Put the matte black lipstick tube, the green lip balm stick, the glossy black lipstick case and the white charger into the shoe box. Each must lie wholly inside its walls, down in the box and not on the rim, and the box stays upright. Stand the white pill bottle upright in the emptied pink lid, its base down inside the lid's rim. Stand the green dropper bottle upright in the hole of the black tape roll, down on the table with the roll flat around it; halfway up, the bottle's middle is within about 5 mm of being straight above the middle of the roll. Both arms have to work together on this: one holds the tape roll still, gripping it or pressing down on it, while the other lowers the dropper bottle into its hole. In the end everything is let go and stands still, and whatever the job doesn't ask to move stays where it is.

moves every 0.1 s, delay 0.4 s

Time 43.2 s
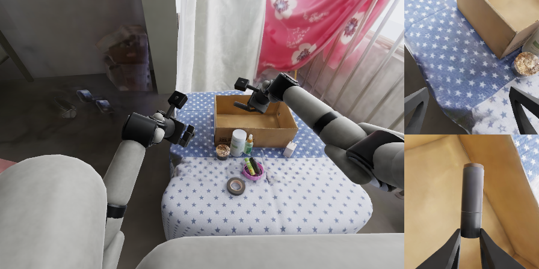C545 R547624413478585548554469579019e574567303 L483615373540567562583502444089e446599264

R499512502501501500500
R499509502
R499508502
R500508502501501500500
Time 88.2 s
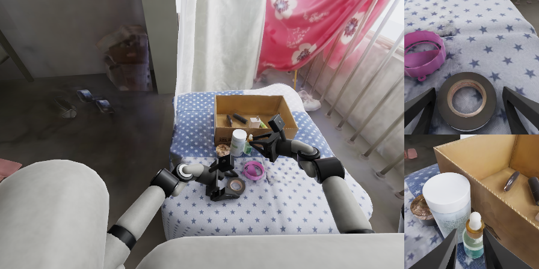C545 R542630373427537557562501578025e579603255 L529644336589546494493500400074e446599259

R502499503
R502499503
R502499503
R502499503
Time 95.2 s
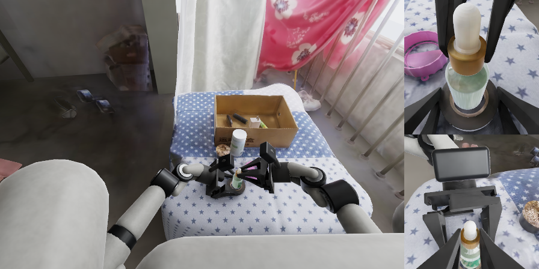C545 R526626337410537521522498597018e589599237 L529644337589546495494501400060e446599259

R501502502
R501501502
R501501502
R501501502
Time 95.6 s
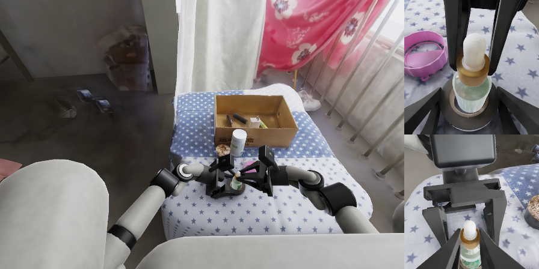C545 R526630336409537521523500597018e589599237 L529644337589546495494501400060e446599259

R501501502
R501501502
R501501501
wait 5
R500501501500500500540 L500501500500500500516
R500501501500500500540 L500501500500500500516
R499499501500500501540 L500501500500500500511
R498498500501500501521
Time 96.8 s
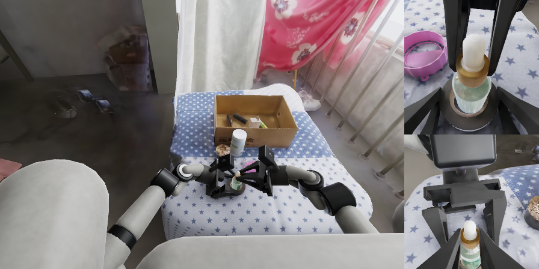C545 R525630336409537521522499598018e590599237 L529644337589546495494501400060e446599259

R498498500500500501509
hold
hold
hold
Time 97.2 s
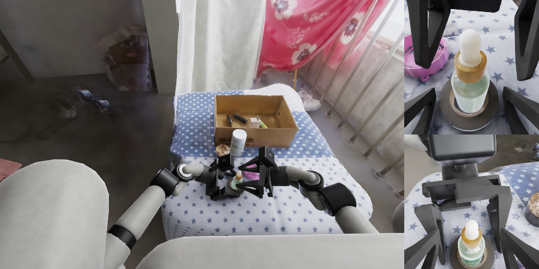C545 R526631336410538521522500597069e590599237 L529644337589546495494501400074e446599259

hold
R512496497 L489496500
R524491494 L479490501
R524489498499505498500 L470486500500499501500
R513490500497510497500 L468484498
R506490502497511498500 L473486496498500501500
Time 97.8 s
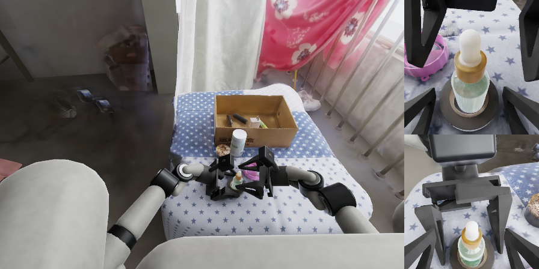C545 R526629336409537521522500597070e590599236 L528644336589546495494501400074e444599259

R506493506497512497500 L473487494497500502500
R502494509496513497500 L473484494498499502500
R500493510497512497500 L473482496499499503500
R501495511497512497500e500501503 L474483495498499503500
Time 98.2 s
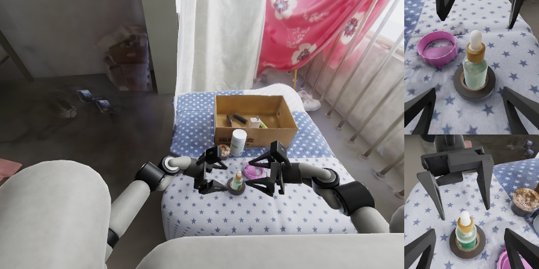C545 R534624336413540529532501595070e591598233 L517636339589546498496503400074e437595257

R501496512497513497500e500502506 L474481494498499502500
R501496511497512497500 L474482496499499502500
R500493515497513496500 L486493495
R501494518496515494500 L497502494
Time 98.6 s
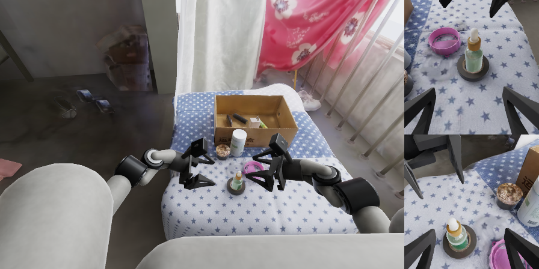C545 R534622340421546541548504587070e591598232 L506628338587549500499502400074e430591254

R503495519496517492500 L501504494
R503494520496518494500e500500527 L501503495
R501493520496517494500 L501503495
R501491522497518495500 L501502497
